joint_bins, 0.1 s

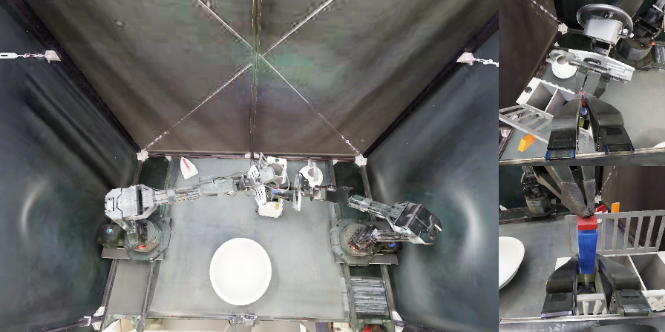R joints -42 -12 56 125 42 -142, 175 -103 195, 14 95 -26, 99 -15 -1, 22. L joints 17 11 1 6 23 -5, 173 -94 268, 25 -79 -55, -96 -29 -1, 0. Camera -166 17 1135, 44 0 -90, 2 -100 1

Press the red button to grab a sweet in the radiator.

128 128 128 128 128 128 0 127 129 122 130 137 126 0
